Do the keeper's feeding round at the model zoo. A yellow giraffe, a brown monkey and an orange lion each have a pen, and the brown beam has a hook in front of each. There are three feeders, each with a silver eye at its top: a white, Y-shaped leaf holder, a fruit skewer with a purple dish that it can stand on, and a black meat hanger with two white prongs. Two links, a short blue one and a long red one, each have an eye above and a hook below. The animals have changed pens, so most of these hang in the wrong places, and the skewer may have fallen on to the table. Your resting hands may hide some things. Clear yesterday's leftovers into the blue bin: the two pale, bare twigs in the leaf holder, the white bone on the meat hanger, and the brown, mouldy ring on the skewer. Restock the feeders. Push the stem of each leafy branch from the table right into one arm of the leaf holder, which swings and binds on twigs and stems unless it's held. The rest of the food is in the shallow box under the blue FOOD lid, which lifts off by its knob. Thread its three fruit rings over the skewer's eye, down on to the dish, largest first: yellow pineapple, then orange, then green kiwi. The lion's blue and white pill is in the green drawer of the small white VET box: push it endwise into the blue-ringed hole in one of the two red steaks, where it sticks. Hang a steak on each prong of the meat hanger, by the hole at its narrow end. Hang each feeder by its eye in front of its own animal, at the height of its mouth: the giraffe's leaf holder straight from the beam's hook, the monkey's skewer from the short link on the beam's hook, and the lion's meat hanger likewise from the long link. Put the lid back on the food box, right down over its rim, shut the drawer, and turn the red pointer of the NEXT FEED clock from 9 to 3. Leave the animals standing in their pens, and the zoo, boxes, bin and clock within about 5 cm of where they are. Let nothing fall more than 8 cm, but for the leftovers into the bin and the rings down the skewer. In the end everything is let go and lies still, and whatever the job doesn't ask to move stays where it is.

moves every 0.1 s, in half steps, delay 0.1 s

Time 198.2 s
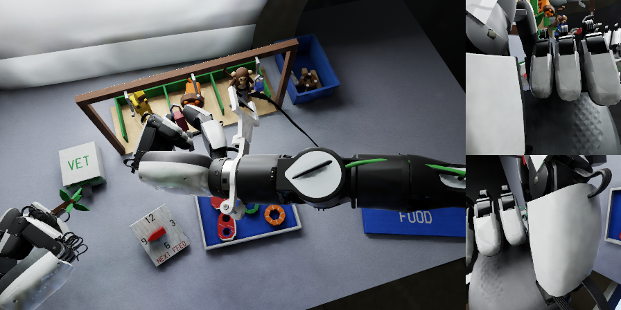C568 R478607311478551583595491530013 L421619276465557574591505540011

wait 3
R506514489498494500491
R512528478494488497491
R515532472492490500491
R518528479493494503491
R519518487495498507491
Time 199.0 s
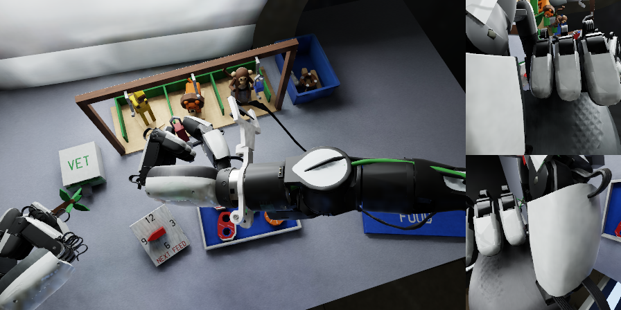C568 R478611306471551581592492538012 L421619276465557574591505540011

R519510495498500510491
R525508507500508510491
R532504514502512511491
R539506521500516508491
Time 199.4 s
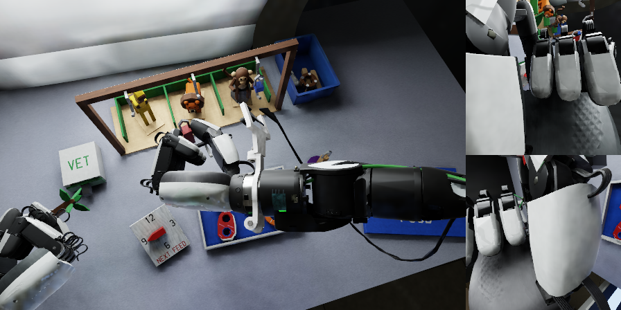C568 R482610307470546583594498535012 L421619276465557574591505540011

R538504525505516505491
R532506522504514503491
R515508519500508502491
R501506518
